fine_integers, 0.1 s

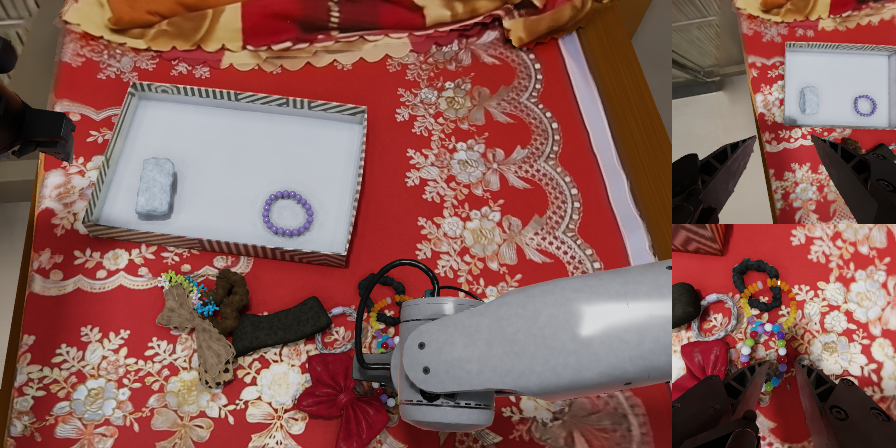R 328 -60 17, 24 -3 -97, -14 -99 0, 29. L 544 332 185, 23 -4 -97, -18 -98 0, 69. Camera 104 47 786, 49 -4 -87, -8 -100 0
32802,-5978,1735,30952,-2192,3831,2864,54367,33236,18451,30877,-2805,3732,6889

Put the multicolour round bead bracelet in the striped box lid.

32789,-5991,1728,30948,-2250,3834,228,54344,33236,18447,30885,-2780,3712,7008
